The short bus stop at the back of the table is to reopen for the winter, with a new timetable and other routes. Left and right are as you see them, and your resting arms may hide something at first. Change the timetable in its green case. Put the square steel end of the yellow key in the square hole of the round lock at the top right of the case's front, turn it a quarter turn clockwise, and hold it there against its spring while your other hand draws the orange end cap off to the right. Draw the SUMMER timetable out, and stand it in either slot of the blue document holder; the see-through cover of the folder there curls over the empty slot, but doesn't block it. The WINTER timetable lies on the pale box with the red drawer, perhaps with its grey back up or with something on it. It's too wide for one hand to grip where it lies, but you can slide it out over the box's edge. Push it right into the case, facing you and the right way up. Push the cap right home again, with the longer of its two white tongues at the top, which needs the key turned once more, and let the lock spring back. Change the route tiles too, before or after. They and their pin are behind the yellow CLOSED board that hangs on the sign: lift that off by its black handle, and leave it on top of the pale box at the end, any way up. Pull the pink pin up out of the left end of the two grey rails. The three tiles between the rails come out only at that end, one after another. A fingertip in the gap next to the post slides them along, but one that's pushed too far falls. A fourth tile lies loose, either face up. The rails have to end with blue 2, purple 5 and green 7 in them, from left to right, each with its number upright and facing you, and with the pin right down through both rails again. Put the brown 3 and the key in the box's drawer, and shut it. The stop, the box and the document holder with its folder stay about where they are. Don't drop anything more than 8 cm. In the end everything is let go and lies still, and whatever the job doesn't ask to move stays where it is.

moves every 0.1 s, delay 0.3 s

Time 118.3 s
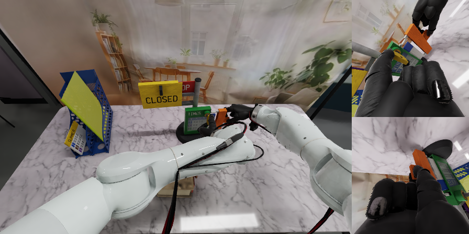C548 R561649382422562494508500400008e590584279 L536631363502496600491599504041e471589280

R491500498
R491500498
R490500498
R490501498
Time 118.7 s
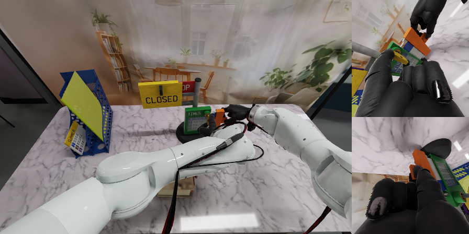C548 R558649382422563494508500400008e591584278 L536631363502496600491599504041e471589280

R494501499
R495501499
R494500499
R494500498
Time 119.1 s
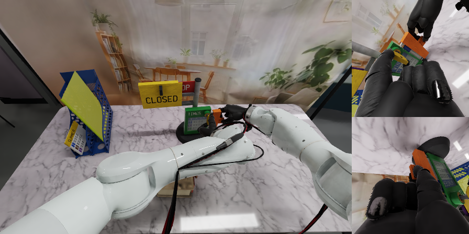C548 R554649381422563494508500400008e592585277 L536631363502496600491599504041e471589280

R495500499
R496501499
R495501499
R495501499
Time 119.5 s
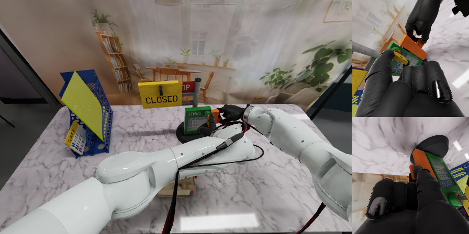C548 R552649381422562494508500400008e592585276 L536631363502496600491599504041e471589280

R497501499
R498500499
R498500499
hold
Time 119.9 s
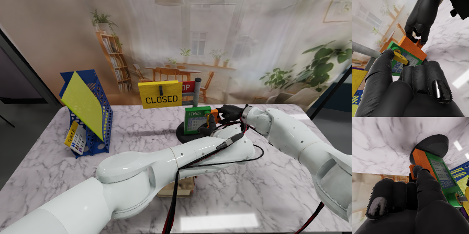C548 R551649381422563494508500400008e592585276 L536631363502496600491599504041e471589280

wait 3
L500500500500500497490
L500500500500500495490
L501499501501500490490
L501499501502500485490
L501499500502500482490
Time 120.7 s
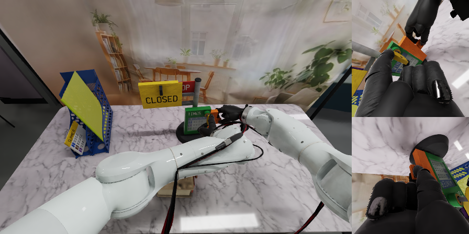C548 R551649381422563494507500400008e592585276 L536631363502496600492600504041e470590280

L500499500501500481490
L500498499501500481490
L500498500502499480490
L500498500502499480490
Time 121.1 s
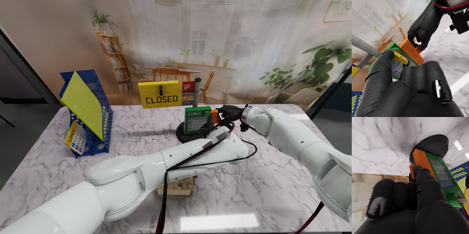C548 R551649381422563494507500400008e592585276 L536631363501493600513599507041e464594279

L500499499502500480490
L499499499502500480490
L499499499501499480490
L499499500501499481490
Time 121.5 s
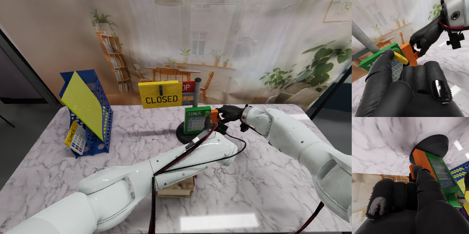C548 R551649381422563494507500400008e592585276 L537630363498490599539592510041e457601275

L498499500502500481490
L498499499502500480490
L498499499501500480490
L498500500501499481490
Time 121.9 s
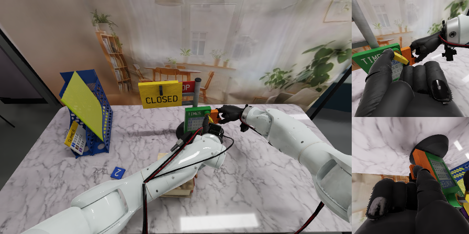C548 R551649381422563494507500400008e592585276 L537629363495488599562577513041e454608268

L498500500501499481490
L498500499501499480490
L498500499502500480490
L498501500502500481490
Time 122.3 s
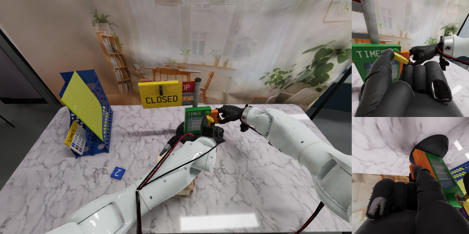C548 R551649381422563494507500400008e592585276 L536629363492486599581557515041e452613261

L498501500501499481490
L498500500501499481490
L498501499501500481490
L498501499501500483490
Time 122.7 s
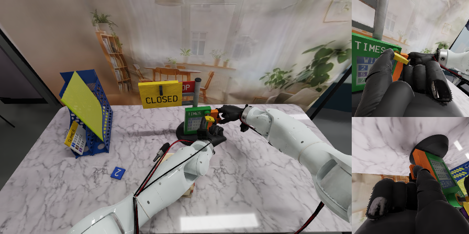C548 R551649381422563494507500400008e592585276 L536628363488485598593533516041e453616255

L498501499501499486490
L500501491500499492490
L501501485500499497490
L502501487
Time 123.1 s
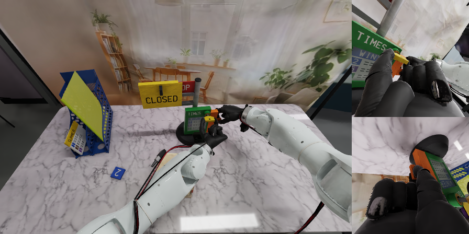C548 R551649381422563494507500400008e592585276 L535628363485486598598509516041e456618251

L501502488
L500500489
L501500488
L501501490
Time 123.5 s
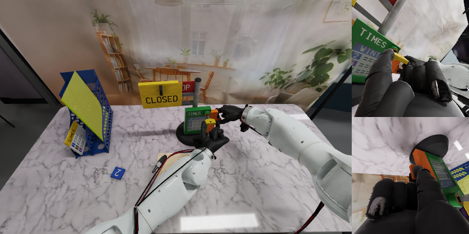C548 R551649381422563494507500400008e592585276 L536628358484486598598504517041e456619247

L501501493
L500501494
L500500493
L500501492
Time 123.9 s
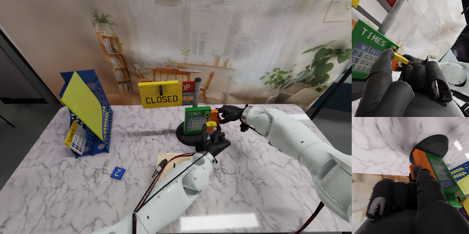C548 R551649381422563494507500400008e592585276 L536628355484486598598504517041e455620245

L500500494
L500500497
hold
hold
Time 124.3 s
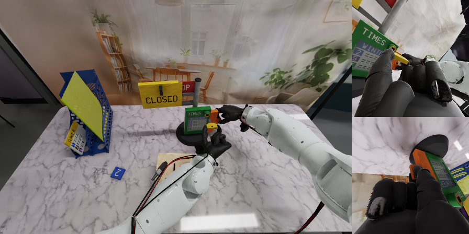C548 R551649381422563494507500400008e592585276 L536628352484486598598504517041e455620243

hold
R500500500500500500524 L495498498501501501490
R500500499500500500524 L491495498503503502490
R500500499500500500514 L480488498506506504490
R504502500 L472483497509508506490
R503501501 L477487499507505504490
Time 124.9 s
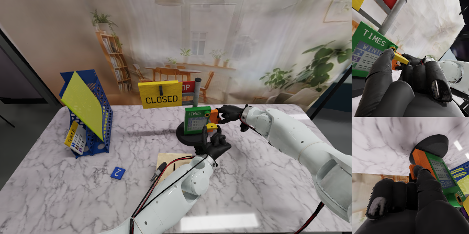C548 R550649381422562494508500400015e592585276 L535627351485485598599504516041e452621243

R508498501 L476488499507506505490
R512494501 L473482497509508506490
R512492501 L471483500509507506490
R519485501 L472483500509507506490
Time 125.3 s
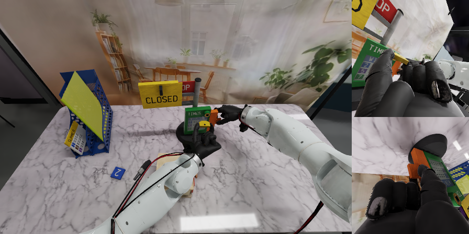C548 R550649380422562494508500400023e592585276 L527622350495475597599510508041e440621242

R526479499 L472482498510508506490
R528478500 L473485500509506505490e473493500
R518487486500502503506 L476487500508505505490e477493500
R509495471500502506506 L478487498508506506490
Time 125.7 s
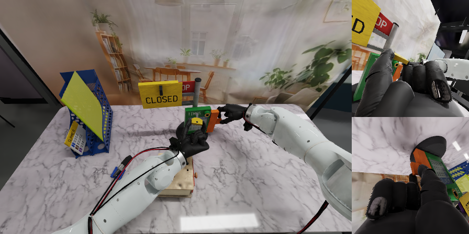C548 R553647380422562493508499400023e594584275 L519617348507466594599516499041e429620243

R508503462499502507500 L477488498509507506490
R504503474499501504500 L484490501506504504490
R502503474498501504500 L485491501506503504490
R500501469499502506500 L484489498508506505490
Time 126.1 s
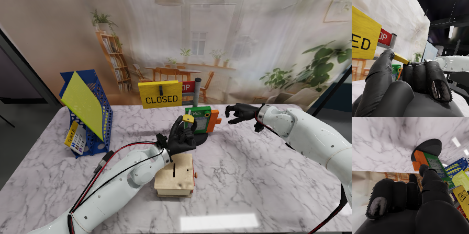C548 R562641373418558495506500400027e603581267 L509611347520455587596525491041e417617244

R504505462498503506500 L479488499510506506490
R501505474498501504500 L484491501507503504490
R496506475498501503507 L486492500506504503490
R491506471498502504507 L486490498508506504490
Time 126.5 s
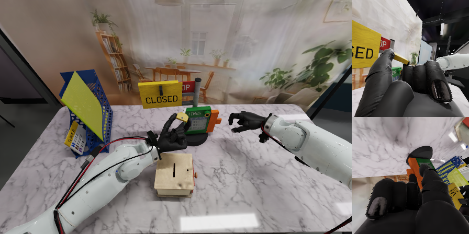C548 R563641363415552496504499400027e610580258 L504608345529449581594532487041e411614245

R490510463497501505500 L481490500509506506490
R493508474498500503500 L486493501506503504490
R489510478497501502500 L488494500506503504490
R483511476497501503500 L489494498508505504490
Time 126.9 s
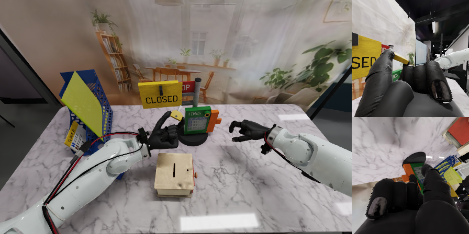C548 R561643350411546497501496400033e615578250 L498604344539442572590540483041e404609246

R478514470496500503500 L486494499510506505490
R487511479497501502500 L490496500506503504490
R486509481498501502500e501504490 L492497500506503504490
R482512478497501502500 L493497497508505504490
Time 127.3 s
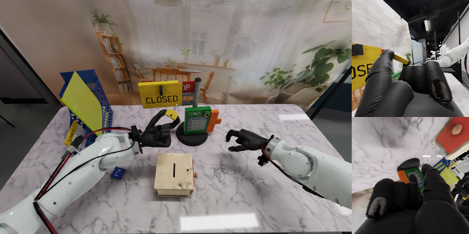C548 R556647341409541497501493400033e617577245 L493602343547438563586547482041e400606248

R477514473496500502500 L490497498509505505490
R484509481 L493498499506503504490
R484509480498500502500 L495499499507503503490
R481512478498501502500 L496500497509505504490
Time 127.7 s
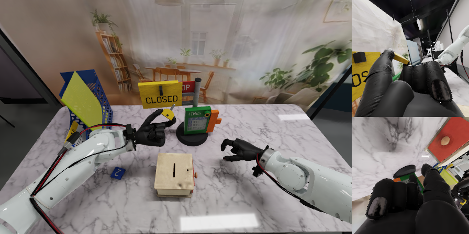C548 R550651333408539496499489401033e617578242 L491601342554435554583553482041e398604249

R477516472496500502500 L495501497509505505490
R483510480497500502500 L496500499506503503490
R482509487 L498501498506503503490
R480509491499501501500 L499502497507504504490
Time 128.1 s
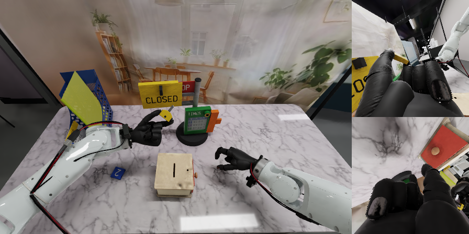C548 R542655324407536495499486401033e617579240 L488601340562433542577561484041e397601251

R478509490 L498501498507504504490
R484508492 L498501499506503503490
R489505495 L498501500504502502490
R491504497 L498501499506503503490
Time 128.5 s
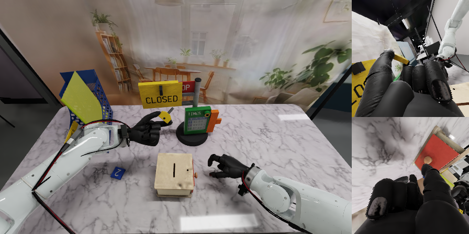C548 R534659318406534495499484401033e616582239 L488602338567433532573567486041e396600253

R492504499 L498502497508504504490
R492504499 L498501498508504504490
R493504500 L498501499507503503490
R497503500 L498501498509504504490
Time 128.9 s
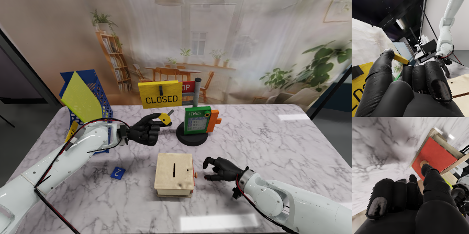C548 R529661317406534495499483401033e614585240 L488603337572434523569571488041e396598255

L498502496511505505490
R502501500 L498501498508504504490
R502501500 L498500500505502502490
R502501500 L498500500504502502490
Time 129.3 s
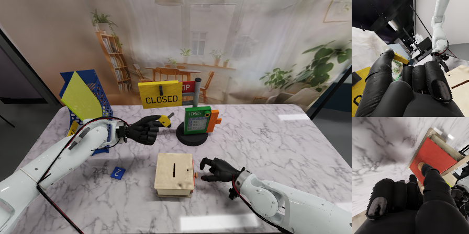C548 R527662316406533495499483401033e613587240 L487604335577437510564576493041e396596258

L499500500503501501490
hold
hold
hold
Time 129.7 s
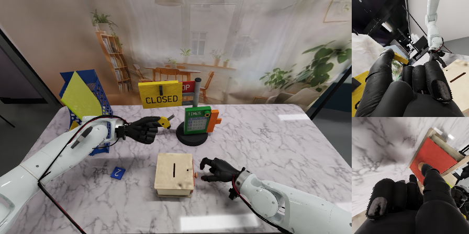C548 R527662316406533495499483401033e613586240 L487605334579439502561579496041e395594259

hold
R496502500 L500501500502501501490
R492503499 L500502498504502502490
R485506498 L501503496508504504490
R481507498 L502506494512506506490
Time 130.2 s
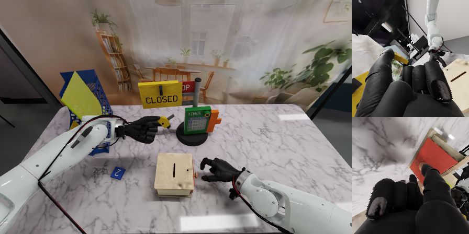C548 R527662316406534495499483401033e613586240 L487605335579439502561579497041e395594260

R483507498499500501496 L502507494514507507490
R487505499 L502507493515508507490
R494503499 L503507492516508507490
R497501499 L503507492516508507490
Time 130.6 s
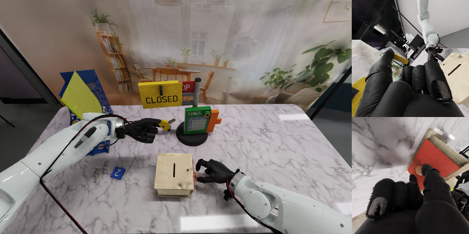C548 R522664316406534495499483401033e611590241 L487607332583445489555583504041e395592262

R500500500500500500469 L503507492516508507490
R500500500500500500469 L503506492517508508490
R499500500500500500483 L503506491517508508490
R499500500500500500483 L503505491516509507490
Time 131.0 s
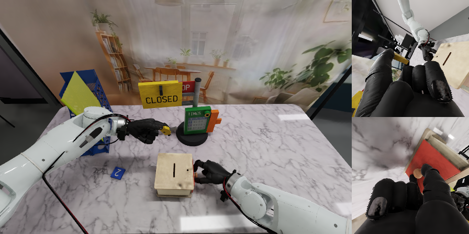C548 R519665315406533495499483402027e610591241 L488611329586459469547587517041e395590265

R506500500500500500483 L503506491516509507490
R512500500 L503506492516508508490
R522501499 L503505492516508508490
R528501499 L503505492516508507490
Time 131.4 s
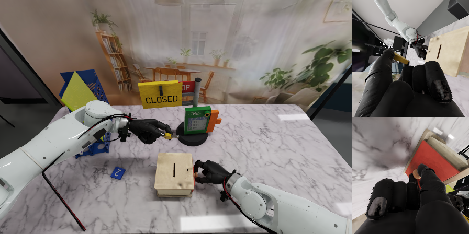C548 R519665315406534495499483402021e610591241 L489614326585476454541586531041e395587267

R531501500 L503504492516509507490
R530501500 L503504492516509508490
R530501499 L504503494516508508490
R531501499 L504503494516508507490e500497501
